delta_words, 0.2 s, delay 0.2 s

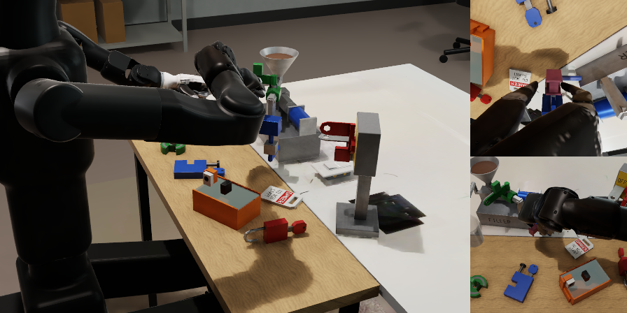R 24 627 1314, 26 96 -9, 30 1 95, 32, tips 15 87 170, 14 134 189, 6 91 124, -9 97 116, -31 110 118. L -57 689 1580, 71 42 -57, 63 0 78, 91, tips -15 71 164, -15 176 166, -3 111 116, 11 112 111, 34 113 109. Camera 768, 0 48 88, 100 0 0

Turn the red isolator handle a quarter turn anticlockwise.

R left 2 up 11 away 2 tipaway 1 open 6t500500500i500499500 L left 2 up 11 near 1 tipaway 2 cw 1 close 3t500500500i500500500
